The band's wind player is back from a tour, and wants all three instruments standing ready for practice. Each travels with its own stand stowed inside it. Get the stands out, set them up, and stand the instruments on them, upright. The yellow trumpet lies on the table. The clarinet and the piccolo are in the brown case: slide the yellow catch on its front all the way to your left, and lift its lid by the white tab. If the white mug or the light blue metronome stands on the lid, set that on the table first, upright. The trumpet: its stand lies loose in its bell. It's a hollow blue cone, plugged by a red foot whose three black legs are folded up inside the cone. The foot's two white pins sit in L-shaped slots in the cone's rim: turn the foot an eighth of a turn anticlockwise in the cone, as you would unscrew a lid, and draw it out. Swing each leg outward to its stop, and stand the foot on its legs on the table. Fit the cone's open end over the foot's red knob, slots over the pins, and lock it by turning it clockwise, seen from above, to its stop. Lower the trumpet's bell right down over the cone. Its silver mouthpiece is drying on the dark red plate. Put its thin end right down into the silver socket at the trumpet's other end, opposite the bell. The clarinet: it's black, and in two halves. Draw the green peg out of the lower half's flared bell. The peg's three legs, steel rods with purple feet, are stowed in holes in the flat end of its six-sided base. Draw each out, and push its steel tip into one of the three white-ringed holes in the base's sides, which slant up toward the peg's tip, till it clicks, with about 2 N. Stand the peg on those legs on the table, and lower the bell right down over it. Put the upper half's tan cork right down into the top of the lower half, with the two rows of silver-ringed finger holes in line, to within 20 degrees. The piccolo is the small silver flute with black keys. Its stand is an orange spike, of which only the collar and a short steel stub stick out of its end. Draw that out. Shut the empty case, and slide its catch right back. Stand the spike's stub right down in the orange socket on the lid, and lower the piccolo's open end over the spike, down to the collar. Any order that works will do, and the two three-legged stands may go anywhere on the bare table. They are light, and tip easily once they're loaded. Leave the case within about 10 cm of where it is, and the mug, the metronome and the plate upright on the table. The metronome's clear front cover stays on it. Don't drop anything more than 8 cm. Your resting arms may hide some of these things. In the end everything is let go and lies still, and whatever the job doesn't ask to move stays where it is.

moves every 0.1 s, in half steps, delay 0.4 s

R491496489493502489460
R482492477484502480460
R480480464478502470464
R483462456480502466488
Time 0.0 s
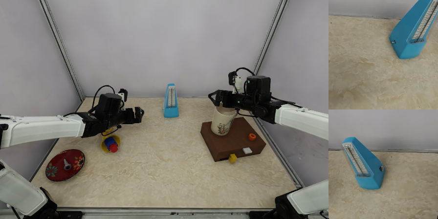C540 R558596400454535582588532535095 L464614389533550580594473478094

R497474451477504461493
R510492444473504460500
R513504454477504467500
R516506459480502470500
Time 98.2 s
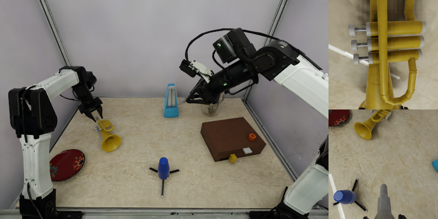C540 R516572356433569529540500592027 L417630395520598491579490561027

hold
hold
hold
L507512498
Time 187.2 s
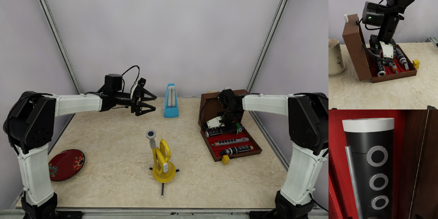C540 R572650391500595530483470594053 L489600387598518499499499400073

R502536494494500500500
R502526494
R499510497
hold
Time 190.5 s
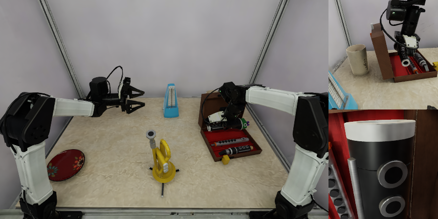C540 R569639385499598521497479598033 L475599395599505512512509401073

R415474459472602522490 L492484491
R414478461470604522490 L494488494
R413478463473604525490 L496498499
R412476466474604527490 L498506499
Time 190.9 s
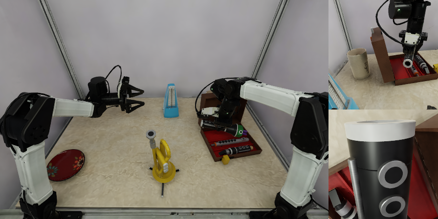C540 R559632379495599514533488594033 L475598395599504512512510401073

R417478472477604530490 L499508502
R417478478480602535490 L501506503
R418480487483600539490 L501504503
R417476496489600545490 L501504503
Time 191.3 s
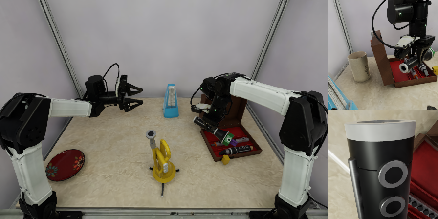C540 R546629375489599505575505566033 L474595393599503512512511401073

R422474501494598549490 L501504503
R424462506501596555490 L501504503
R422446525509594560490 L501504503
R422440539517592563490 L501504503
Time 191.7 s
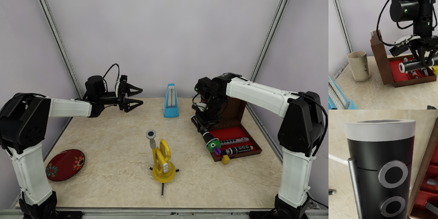C540 R538629373480598503594518530033 L474595393599503512512510401073

R420436558527590566490 L501504503
R420432570532588568490 L501504503
R422418590543586567490 L501504503
R422402607554586566490 L501504503
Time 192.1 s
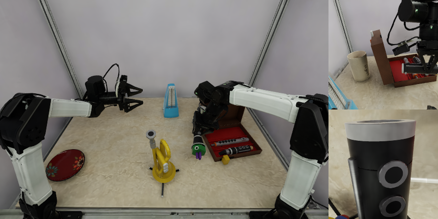C540 R533629372467593515592535481033 L474595393599503512512510401073

R422380620565584566490
R425364625571584564490
R427350623576584563490
R430348620578586562490
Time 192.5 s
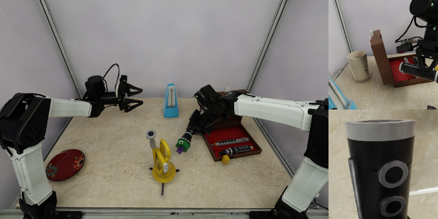C540 R526628378460583538570555454033 L474595393599503512512510401073

R437356608575584559490
R442352597573584558490
R457348578568572556490
R472348565562564554490
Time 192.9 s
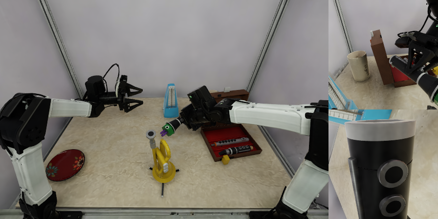C540 R520619388464565567546575452033 L474595393599503512512510401073

R489368545550546546490
R497390533538534538490
R497412520529522533490
R492422516524516529490
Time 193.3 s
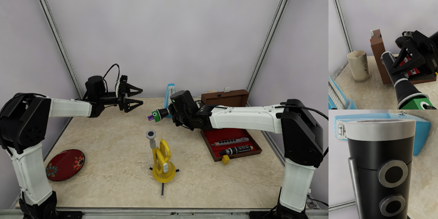C540 R511610398483540590522591464033 L474596393599503512512510401073

R489426515524512529490
R487428513523510527490
R486432510521508526490
R487444508516506520490
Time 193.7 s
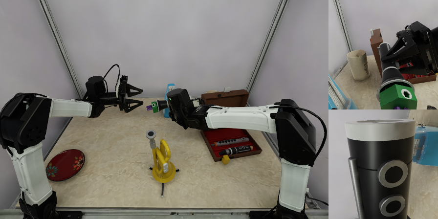C540 R513606401490532594514594469033 L474596393599503512512510401073

R492462506512504515490
R496482505506502508490
hold
R497508501
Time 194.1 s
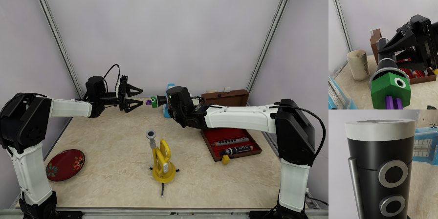C540 R512599402491525596505597476033 L474596393599503512512510401073

R498508499
R498506499
hold
hold
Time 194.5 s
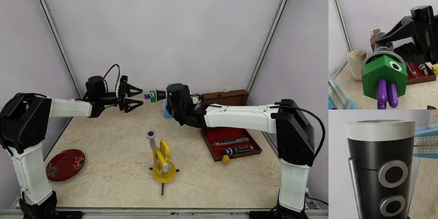C540 R511596402492521597501598479033 L474596393599503512512510401073

hold
L520502498503500497500
L536506499504498493500
L542506499505498491500
L544502500504498493500
L535492501504496493500
L528486505506496496500
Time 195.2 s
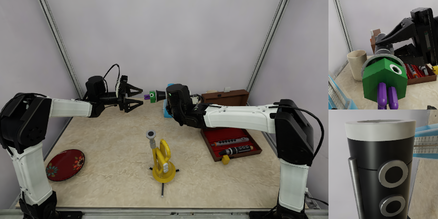C540 R511596402492521597501598479033 L475596394599503513512510401073

L523486506506496496500
L522490505503496497500
L522494503
L522494503
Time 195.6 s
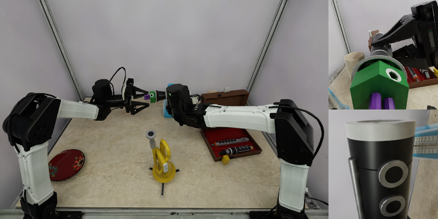C540 R511596402492521597501598479033 L481598393599501512512511401073

L524494504
L518496502
L510498501
L506500502
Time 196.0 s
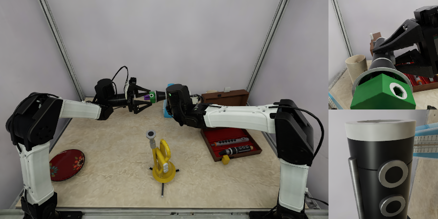C540 R511597402491522597502598478033 L483597394599500513513512402073

hold
hold
hold
hold
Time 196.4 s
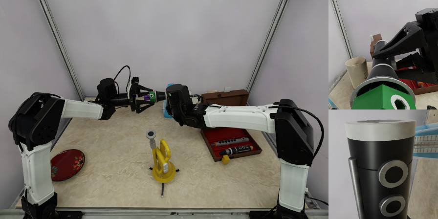C540 R511597402491522597502598478033 L486597394599500513513513402073

hold
hold
hold
hold
L498498499501500498472
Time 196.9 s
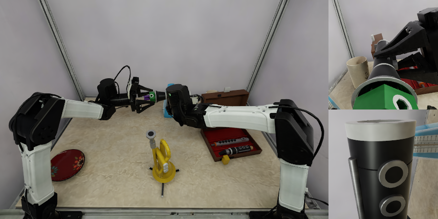C540 R511597402491522597502598478033 L486597394599500514514512402073

L498498499501500498472
L498498499503500499481
L498498499503500499495
L498498499502500501495
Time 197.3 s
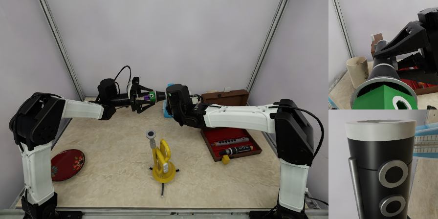C540 R511597402491522597502598478033 L486597394599500514514512402069

L498498499502500501495
L498498499500500500505
hold
hold
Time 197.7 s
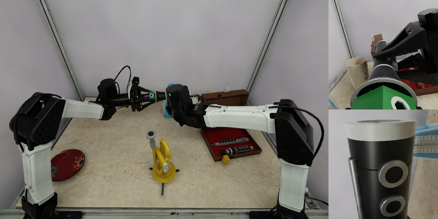C540 R511597402492522597502598478033 L486597394599499514514512402050

hold
R518498504 L485500499
R535498509 L473500499
R558496511 L460500495
R575494508 L444502492
R597486513501502496490 L423500491
R620474521506510494490 L403492493
R623464535514514477490 L398484497
R601462532518508464490 L416482493
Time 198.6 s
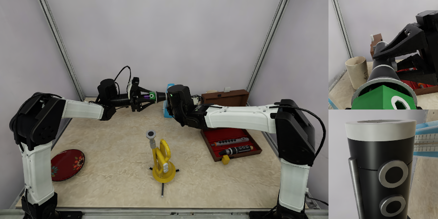C540 R511599402486524596502597476033 L486598393599500513513511401050

R555480518518496451490 L463476477520502498500
R530508510513490441490 L495470465538506500500
R522528509513488435490 L504466463551506498500
R519530513513488435490 L504462470561504499500
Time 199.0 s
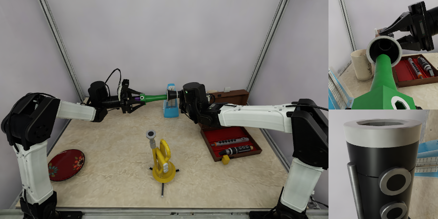C540 R526596406491522597502598479033 L473600396599500517517509402050

R514534515515486435490 L501462471566502499500
R504540514515484435490 L500466475568500499500
R488558511517482436490 L500472475565498501500
R475576511515480435490 L499474477565498501500
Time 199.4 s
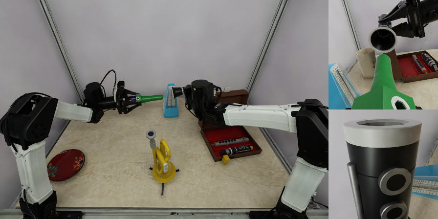C540 R531592409492513599526596489033 L470601395598498517517521404050

R460596506515476435490 L501478477561498501500
R451600501515474435490 L501478479557498500500
R451594494516474438490 L502484482542498499500
R452584492520476441490 L501488484527500501500
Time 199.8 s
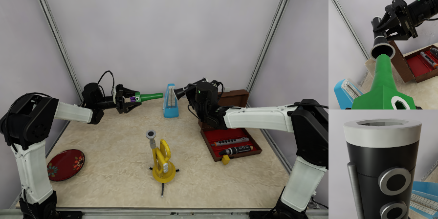C540 R531591410490506599545589499033 L470599394598495517518543411050

R456578492522476442490 L503494486517500499500
R455578489522476440490 L502496488510500501500
R454578487520476439490 L502496488506500500500
R456576485520476439490 L502498488
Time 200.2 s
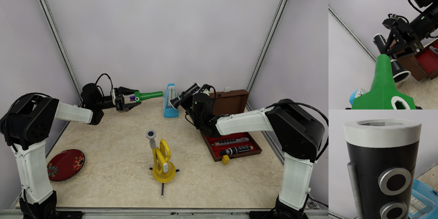C540 R524603411480502598568573512033 L470597393598491517519562424050

R457576484522476440490 L502498488
R458578482522476440490 L501492492
R458584482522476440490 L499486496
R456586479522476440490 L497484497
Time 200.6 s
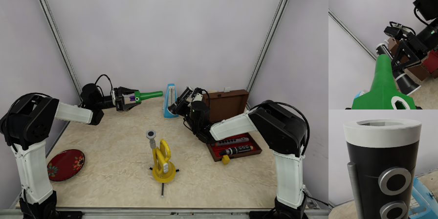C540 R518610412472498596581554525033 L470598392598491516518564426050

R456588475523474442490 L499486497
R458584473524474447490 L498490499
R466566476520478458490
R473560478515484469490
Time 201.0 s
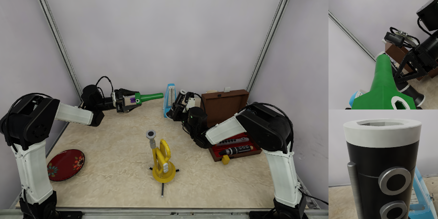C540 R513618411463496593588530537033 L471598392598491516518565426050

R481550481509488478490
R485546482507490485490
R488542485504492487490
R490534486501492490490
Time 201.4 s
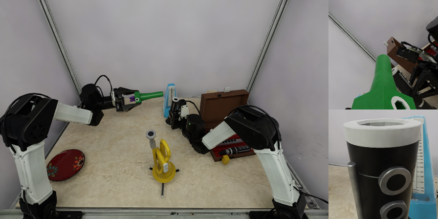C540 R508627409454496589588510546033 L470596391598490516518566427050

R492536487501494492490
R492538487501494492490
R492544487501494492490
R491550489499494491490
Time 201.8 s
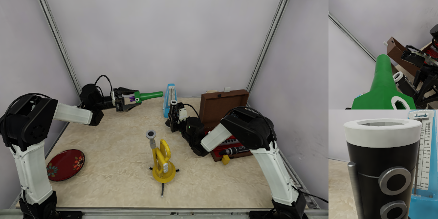C540 R507630408453495588588506547033 L470596391598490516518566427050

R491550489499494491490
R491546489501494492490
R491538489500494494490
R491528489500494494490
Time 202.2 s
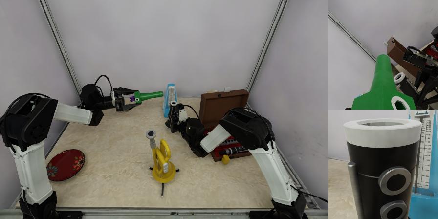C540 R507631408453495588588505547033 L470596391598490516518566427050

R491522491502494494490
R491520491502494494490
R491520491502494494490
R491522491500494494490
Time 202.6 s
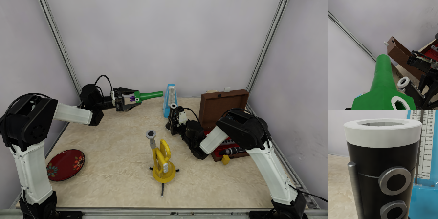C540 R507635408453496588588505548033 L470596391598490516518566427050

R492522491500496494490
R494516492499496496490
R496508494
R497508497
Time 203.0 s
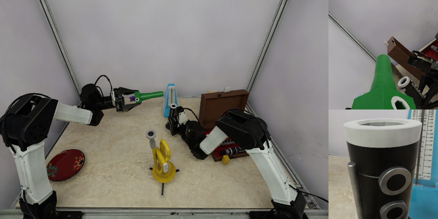C540 R507635408452495587587504548033 L470596391598490516518566427050

R501508498
R501508498
R503508499
R503508499
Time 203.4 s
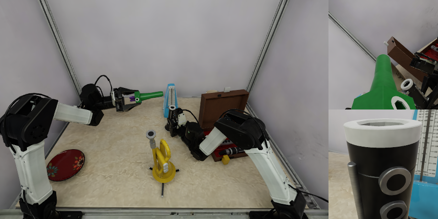C540 R506636407450495587587503550033 L470596391598490516518566427050

R503508499
R503508499
R503508499
R503508499
R503508499
R503508499
R501508498
R503506499
R503506499
R501508498
R500506500
R500506500
R502508501499500497526 L501490498
R500506500499500497526 L501478498501502498500
R500506500499500497525 L499466496
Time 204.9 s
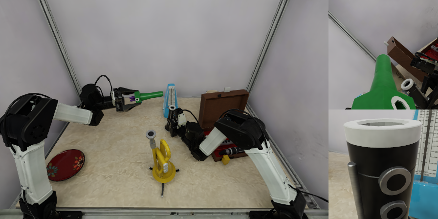C540 R506636407450495586586503550033 L470596391598490516519566427050

L500454494
R513492479 L500454494
R527484456 L500452494506502496500
R538468437499500504490 L498450493508502496500
R537424432506500513490 L498448493510502495500
